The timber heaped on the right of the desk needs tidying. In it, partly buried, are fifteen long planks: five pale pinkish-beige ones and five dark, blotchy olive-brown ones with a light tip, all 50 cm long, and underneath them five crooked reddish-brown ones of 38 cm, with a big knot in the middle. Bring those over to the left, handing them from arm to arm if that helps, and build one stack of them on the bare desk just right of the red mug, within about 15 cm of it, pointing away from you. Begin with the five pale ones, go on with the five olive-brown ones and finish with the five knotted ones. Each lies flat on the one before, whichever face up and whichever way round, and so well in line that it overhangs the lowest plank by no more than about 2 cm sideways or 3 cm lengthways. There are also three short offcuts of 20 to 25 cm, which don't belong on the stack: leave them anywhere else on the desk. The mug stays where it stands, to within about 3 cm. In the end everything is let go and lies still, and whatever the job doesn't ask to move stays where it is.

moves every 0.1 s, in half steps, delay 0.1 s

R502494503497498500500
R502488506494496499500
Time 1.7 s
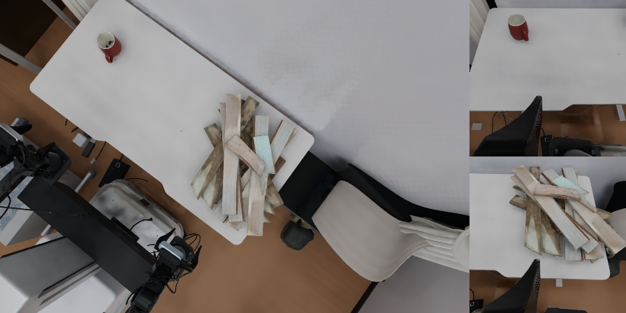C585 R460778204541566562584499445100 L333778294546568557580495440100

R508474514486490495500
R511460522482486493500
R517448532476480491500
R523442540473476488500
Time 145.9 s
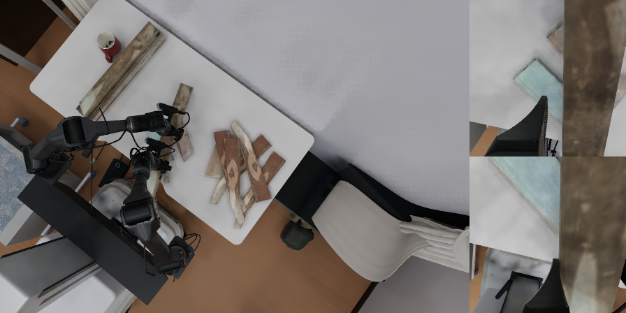C585 R419839270499600498595500467062 L430835304498600499594501466089

R501492512 L505528496
R501492512 L503518498
R501492512 L502514496
R500492510 L499512496
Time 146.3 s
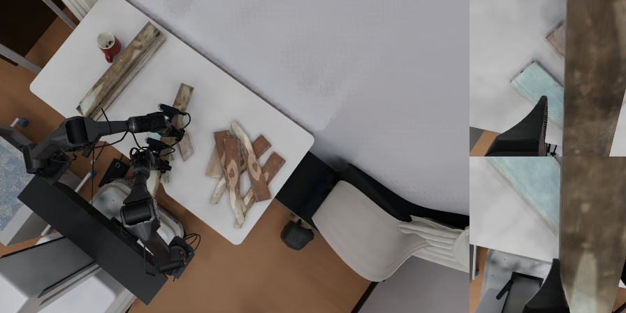C585 R419839271500600498594500467062 L431837304499600499594501466089

R500494507 L499510496
R501496504 L499510496
L499510496
L499510496
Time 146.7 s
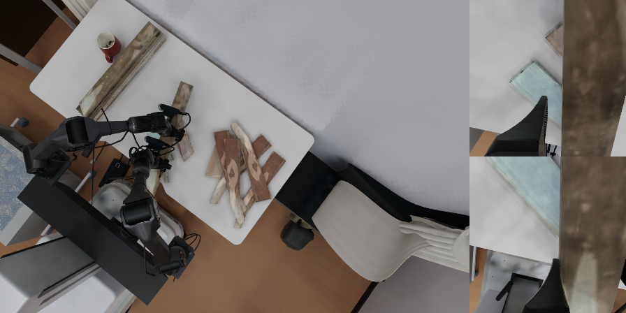C585 R420838272500600499595500468062 L431838304499600499594501466089

L499508496
L500504497
hold
hold
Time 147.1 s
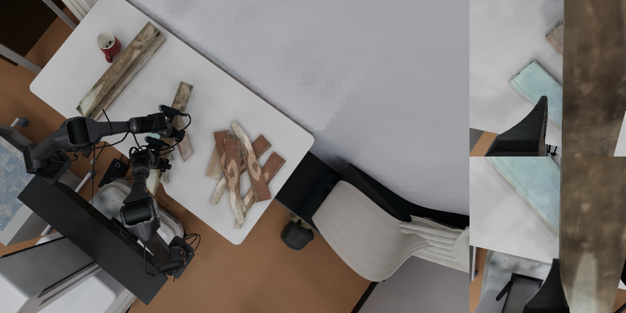C585 R420838272500600499595500468062 L431839303498600499594501466089

hold
L500500500500498500460
L500500500500498500460
L501500502500498500460
L501498502499500498460
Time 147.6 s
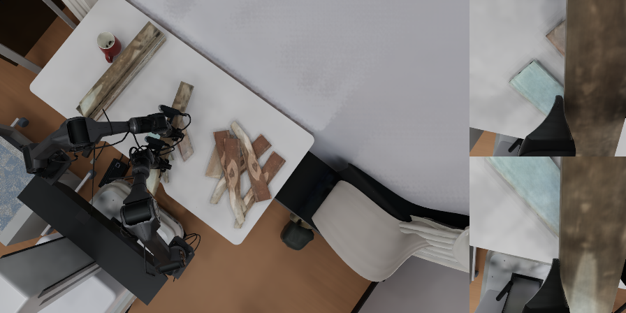C585 R420838272500600499595499467062 L431839303498600499594501466060

L501498502499500498460
L501500502500500500460
hold
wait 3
R500500500500500500538
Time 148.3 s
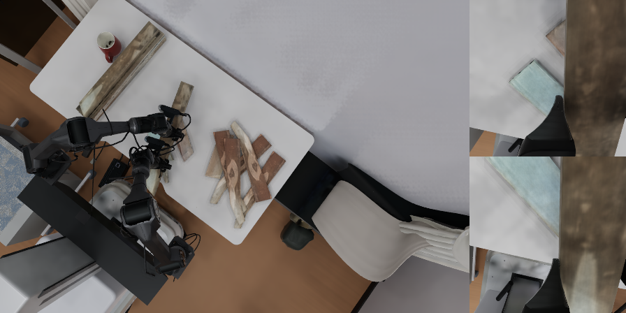C585 R420838272500600499595499467062 L431839303498600499594501466060

R500500500500500500538
R499500498500500500532
R501504494499500498513 L503492500
R501504494 L504490502
